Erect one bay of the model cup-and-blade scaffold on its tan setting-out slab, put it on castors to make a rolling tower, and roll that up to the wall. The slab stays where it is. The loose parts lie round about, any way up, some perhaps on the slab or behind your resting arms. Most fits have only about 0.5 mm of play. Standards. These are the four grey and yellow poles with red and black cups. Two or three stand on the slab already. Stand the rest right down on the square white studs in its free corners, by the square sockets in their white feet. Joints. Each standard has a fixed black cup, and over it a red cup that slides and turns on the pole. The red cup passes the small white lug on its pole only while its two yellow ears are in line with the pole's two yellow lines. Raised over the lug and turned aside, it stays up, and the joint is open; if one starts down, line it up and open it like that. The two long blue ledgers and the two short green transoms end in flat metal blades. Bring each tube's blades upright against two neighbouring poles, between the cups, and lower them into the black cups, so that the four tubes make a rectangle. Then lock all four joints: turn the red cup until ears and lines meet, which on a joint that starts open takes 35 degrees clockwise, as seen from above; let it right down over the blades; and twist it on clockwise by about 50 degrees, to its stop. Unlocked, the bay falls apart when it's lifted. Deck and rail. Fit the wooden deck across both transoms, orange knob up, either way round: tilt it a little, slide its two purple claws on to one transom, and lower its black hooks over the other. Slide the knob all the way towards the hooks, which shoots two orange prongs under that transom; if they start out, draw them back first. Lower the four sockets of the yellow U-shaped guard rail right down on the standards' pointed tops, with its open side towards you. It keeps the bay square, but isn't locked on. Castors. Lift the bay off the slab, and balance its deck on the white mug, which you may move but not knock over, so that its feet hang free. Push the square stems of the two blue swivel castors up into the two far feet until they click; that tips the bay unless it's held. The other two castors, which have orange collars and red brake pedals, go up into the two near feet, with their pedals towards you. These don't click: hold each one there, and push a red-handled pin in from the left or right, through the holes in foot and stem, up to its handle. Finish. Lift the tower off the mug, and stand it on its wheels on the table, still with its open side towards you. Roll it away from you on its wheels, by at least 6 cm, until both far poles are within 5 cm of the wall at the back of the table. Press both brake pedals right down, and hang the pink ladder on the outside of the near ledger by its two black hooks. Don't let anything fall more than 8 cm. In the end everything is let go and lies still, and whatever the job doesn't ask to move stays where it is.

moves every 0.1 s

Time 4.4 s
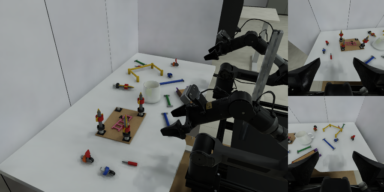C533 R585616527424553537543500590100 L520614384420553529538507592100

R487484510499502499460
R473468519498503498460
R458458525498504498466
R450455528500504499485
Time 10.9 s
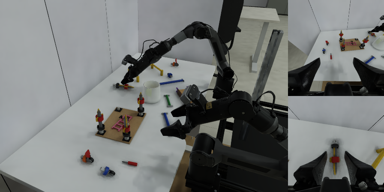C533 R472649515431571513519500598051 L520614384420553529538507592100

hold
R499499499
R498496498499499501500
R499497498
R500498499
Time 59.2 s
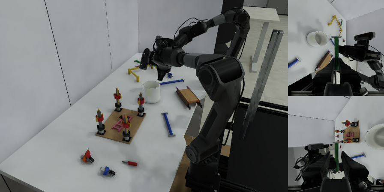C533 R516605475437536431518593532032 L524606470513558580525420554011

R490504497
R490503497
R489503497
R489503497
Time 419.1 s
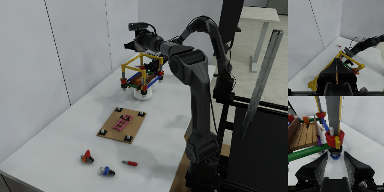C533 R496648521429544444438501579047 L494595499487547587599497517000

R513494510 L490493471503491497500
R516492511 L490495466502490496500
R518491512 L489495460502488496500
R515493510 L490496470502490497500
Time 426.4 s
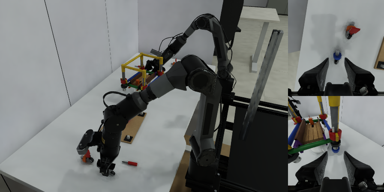C533 R502645525429544444439501579047 L469654370482598503512499599047

L493524503
L493520503
L495512503
L497505503
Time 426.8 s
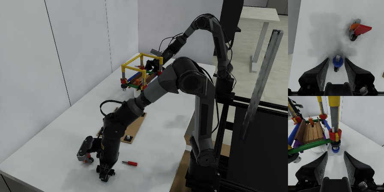C533 R502645525429544444439501579047 L468660370481598502511500599047

L499501503
L500500503
L500500503500500500491
L500500502500500500491
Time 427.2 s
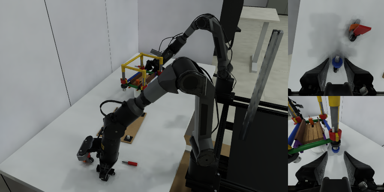C533 R502645525429544444439501579047 L468660371481598502511500599041

L500499501500500500482
L500499500500500500482
L500500500500500500482
L500500500500501500482
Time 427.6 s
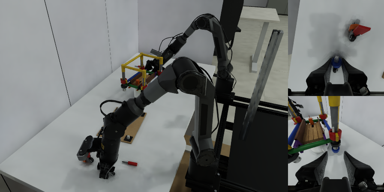C533 R502645525429544444439501579047 L468660371481598502511500599028

L500500500500500500491
L500499500500500500491
L500488499500500500491
L501477499
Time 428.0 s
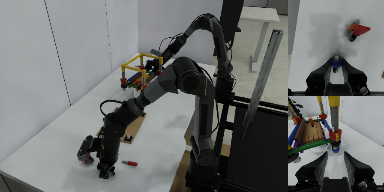C533 R502645525429544444439501579047 L468659371481598502511500599028

L501467499
L500461499
L500471498
L499483498
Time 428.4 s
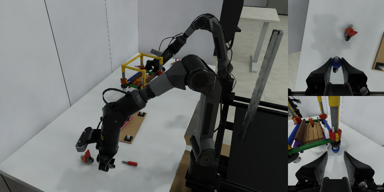C533 R502645525429544444439501579047 L469651372482598502512500599028

L499491498
L498493498
L498493498
L497493498
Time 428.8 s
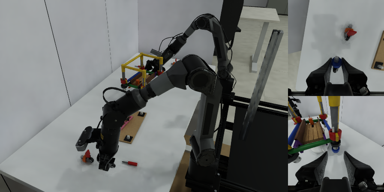C533 R502645525429544444439501579047 L469650372482598502512500599028

L498494498
L499496499
hold
hold
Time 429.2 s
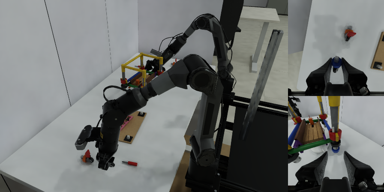C533 R502645525429544444439501579047 L468649371481598502512500599028

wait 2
L484500498496502505490
L469500497492504511490
L467501497492504512490
L462502501492505514490
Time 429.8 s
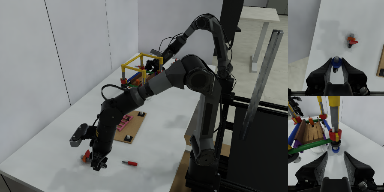C533 R502645525429544444439501579047 L461648370472596496514509599028

L458501504492507515490
L463501505493506513490
L462499509494507514490
L460498513495509515490
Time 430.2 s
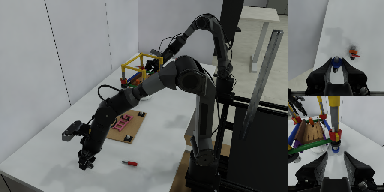C533 R502645525429544444439501579047 L451648370460591491518518597028

L464498514496508514490
L464497519497510514490
L464496524498511515490
L468496524498510513490
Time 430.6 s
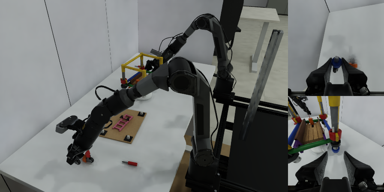C533 R502645525429544444439501579047 L438646375444582492525526593028

L469495529500511514490
L469495533501512514490
L473496532501512512490
L475496536502513512490
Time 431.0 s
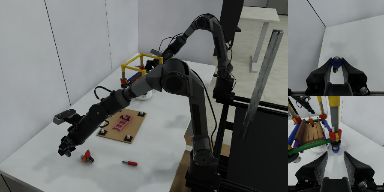C533 R502645525429544444439501579047 L429645384432574499532531590028

L477496540502514512490
L480496538503513511490
L483496542504514510490
L485496545505516510490
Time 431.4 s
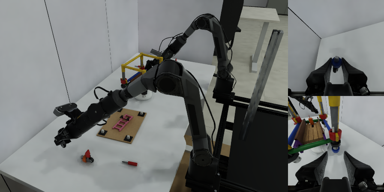C533 R502645525429544444439501579047 L424643393426566508539533586028

L487497543505515509490
L491498546505516508490
L494498549506517507490
L496499547506516507490
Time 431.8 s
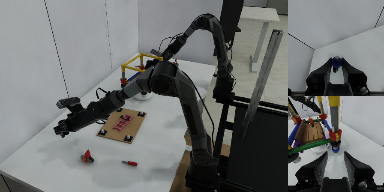C533 R502645525429544444439501579047 L420642406422559523549534580028

L500499548507516506490
L503500549507517505490
L504500546506516504490
L508501548507518504490
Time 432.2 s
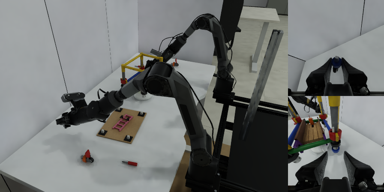C533 R502645525429544444439501579047 L420641421425552541562532572028

L511502549507518503490
L512503546507517502490
L516503546507517501490
L519504546508518501490
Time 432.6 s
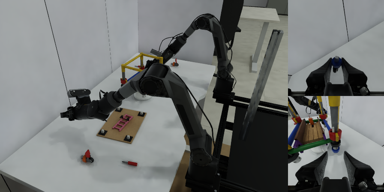C533 R502645525429544444439501579047 L423642434432547557573530562028

L519504543507517500490
L522505542507518499490
L525505543507519498490
L525505539507517498490
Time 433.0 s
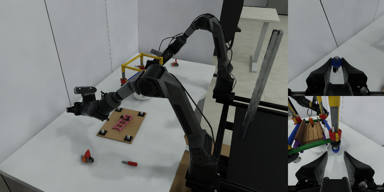C533 R502645525429544444439501579047 L429643446444543571583526550028

L528506538507518497490
L531507538506518497490
L530506534506517496490
L533507533506518495490
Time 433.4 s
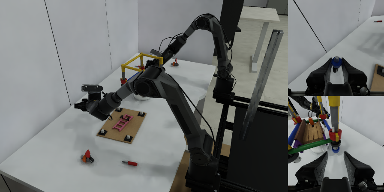C533 R502645525429544444439501579047 L437644456458540582591522536028

L536507533506519495490
L533507529505517495490
L537508528505517494490
L540509527505518493490
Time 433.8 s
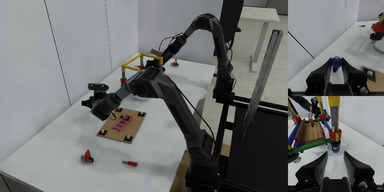C533 R502645525429544444439501579047 L447646464475538589597516520028

L536508523504516493490
L539508522504518492490
L542508521504519492490
L538507517503516492490
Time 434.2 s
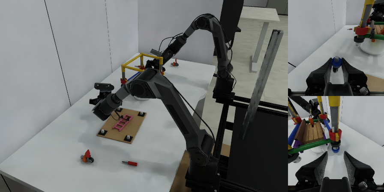C533 R502645525429544444439501579047 L456648470492536593599510505028

L539509518503516492490
L539511519503515492490
L531509516502512494490
L524510516502508496490
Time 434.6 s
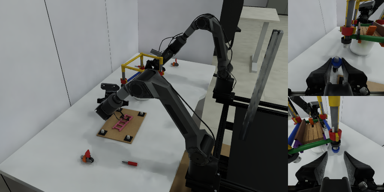C533 R502645525429544444439501579047 L467651475509535593599503490028

L519511518502504497490
L514508514502502497490
L509505509502501498490
L508502510
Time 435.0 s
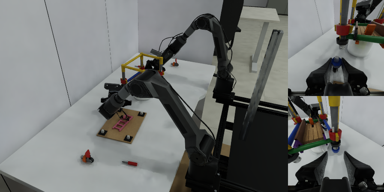C533 R502645525429544444439501579047 L471652478512534593599502487028

L509502514
L511503516
L509503512
L507503510
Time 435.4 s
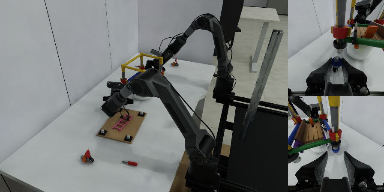C533 R502645525429544444439501579047 L473652482512534593599502487028

L506503510
L506503510
L507503511
L507502511
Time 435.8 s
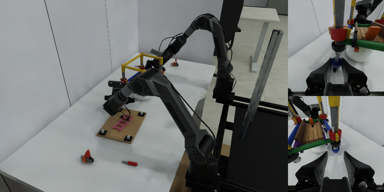C533 R502645525429544444439501579047 L474653484512534593599502487028

L506502510
L506502508
L504502506
L503502504
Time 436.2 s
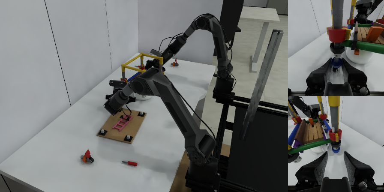C533 R502645525429544444439501579047 L475653486512534593599502487028

L503502503
L503502503
L503502503
L503502503
L502501502
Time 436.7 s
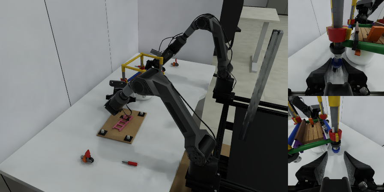C533 R502645525429544444439501579047 L475653486511534593599502487028

hold
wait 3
L502499501
L503499501
L503499501
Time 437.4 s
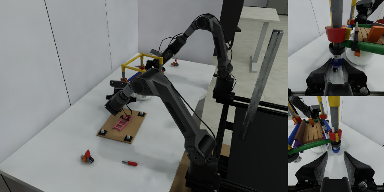C533 R502645525429544444439501579047 L476653487512533594599501487028

L502500500
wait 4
L501501498500501499490
L500501498500502499490
L500501498
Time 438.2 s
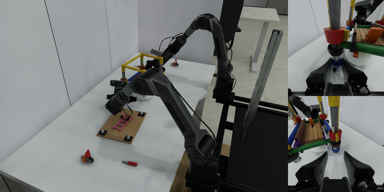C533 R502645525429544444439501579047 L476653487513532594599501486028

L499502498
L498502498
L498502498
L498501499
